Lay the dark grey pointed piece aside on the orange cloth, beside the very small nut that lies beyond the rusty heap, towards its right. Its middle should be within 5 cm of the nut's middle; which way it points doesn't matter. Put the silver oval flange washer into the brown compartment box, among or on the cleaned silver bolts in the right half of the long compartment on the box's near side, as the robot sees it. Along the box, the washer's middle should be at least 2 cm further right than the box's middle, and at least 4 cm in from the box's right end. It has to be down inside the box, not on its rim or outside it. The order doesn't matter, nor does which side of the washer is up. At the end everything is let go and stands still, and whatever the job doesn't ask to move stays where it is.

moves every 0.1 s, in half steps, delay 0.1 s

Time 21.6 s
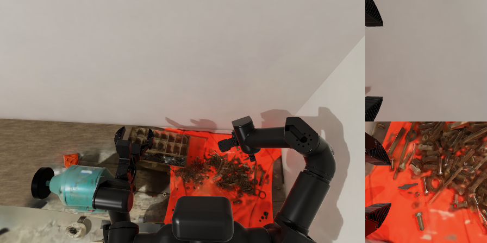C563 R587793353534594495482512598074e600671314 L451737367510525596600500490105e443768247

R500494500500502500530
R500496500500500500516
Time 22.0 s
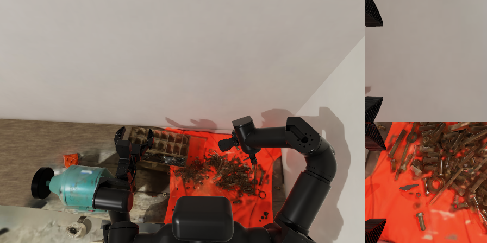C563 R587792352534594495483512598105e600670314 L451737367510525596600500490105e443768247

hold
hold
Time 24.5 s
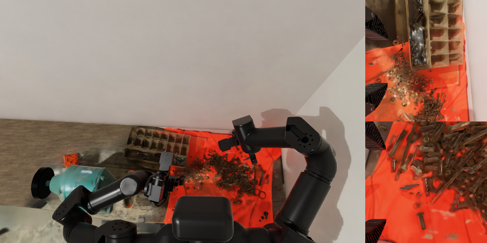C563 R587792353534594495483512598105e600670314 L491776318519591538597490476069e401735274

L521526452479498508494
L526528446475496510494
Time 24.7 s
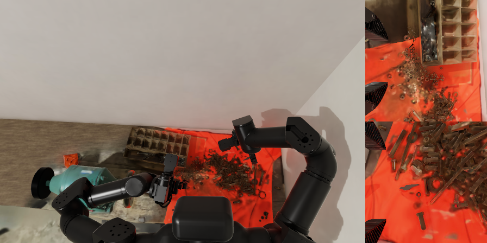C563 R587792353534594495483512598105e600670314 L494779314516594531597491478067e401729281

L521522456481498508495e520456562
L516520457481496510493
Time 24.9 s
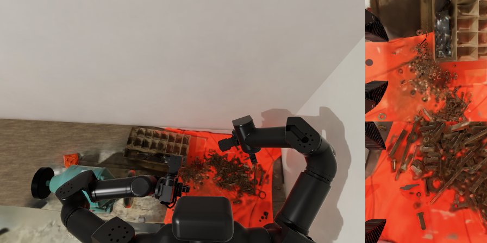C563 R587792353534594495483512598105e600670314 L496782309513596524598492480063e403725287

L522524442475492512494
L516518457483496508500
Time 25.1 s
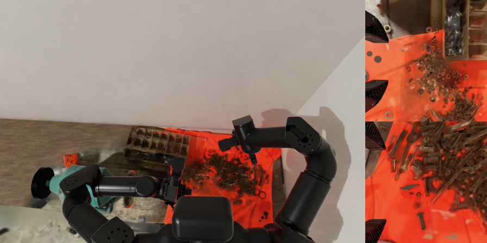C563 R587792353534594495483512598105e600670314 L499784302509599514599493484059e406723293

L512518459483496510500
L518524445475490514500e556476558
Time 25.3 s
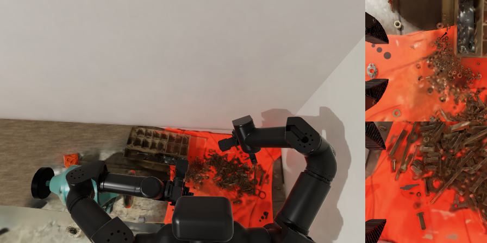C563 R587792353534594495483512598105e600670314 L500786298506599508599495486058e411720298

L514518463483494510500e544472547
L509528473495498506500
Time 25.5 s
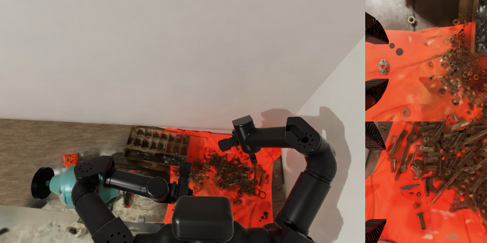C563 R587792353534594495483512598105e600670314 L502788293502600501599498489057e415719302

L511540467498498504500
L510542457e532508517
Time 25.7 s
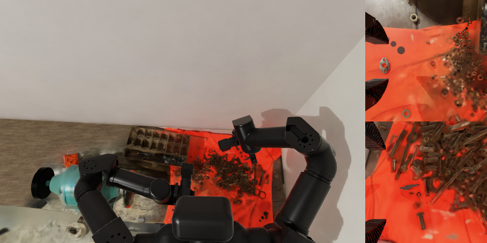C563 R587792353534594495483512598105e600670314 L503791291501600501600499490057e418719304

L507532469e528490521
L502526484
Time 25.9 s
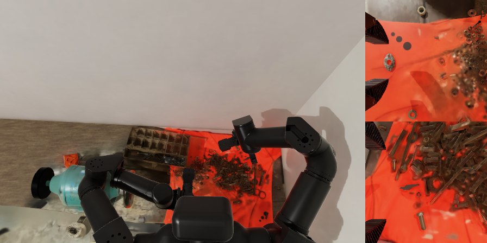C563 R587792353534594495483512598105e600670314 L504795287501600500600499491057e421720305

L501526492
L501524494e517484516
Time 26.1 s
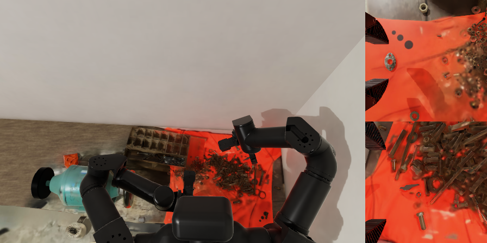C563 R587792353534594495483512598105e600670314 L504797287501600500599499490057e422719306

L501520494e520474520
L496516500
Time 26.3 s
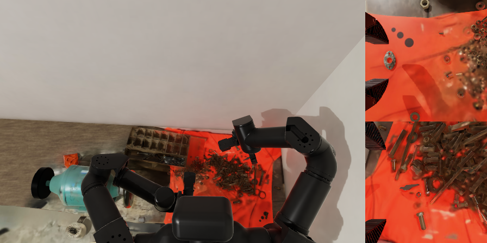C563 R587792353534594495483512598105e600670314 L505799286501600500600499490057e423718308

L498516498
L500516498e518480516
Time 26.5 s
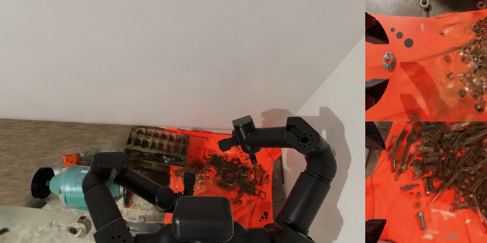C563 R587792353534594495483512598105e600670314 L505801286500600500599500490057e425716309

L500516496e522474518
L496510502
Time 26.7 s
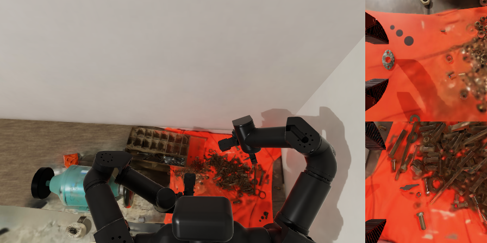C563 R587792353534594495483512598105e600670314 L505802285501600500600499490057e426715310

L496506500
L498502500
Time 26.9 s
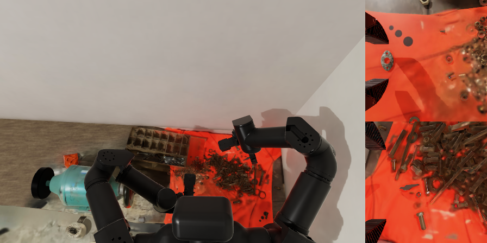C563 R587792353534594495483512598105e600670314 L505803285500600500599500490057e427714311

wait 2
L500506498
L498512498
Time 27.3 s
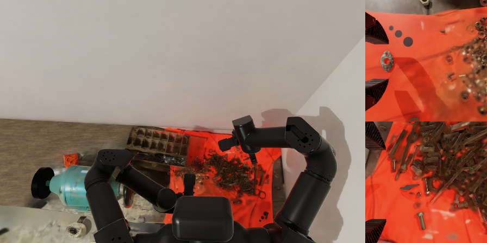C563 R587792353534594495483512598105e600670314 L505803285500600500600500490057e427714311

L498512498
L498512498e519484512
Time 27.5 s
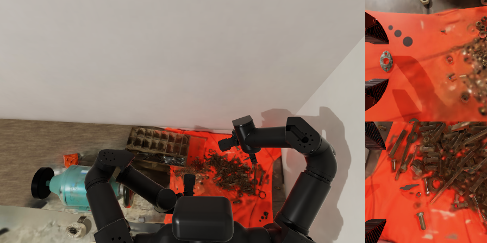C563 R587792353534594495483512598105e600670314 L504804285500600500600500490057e428714311

L500514496e523482514
L496510502
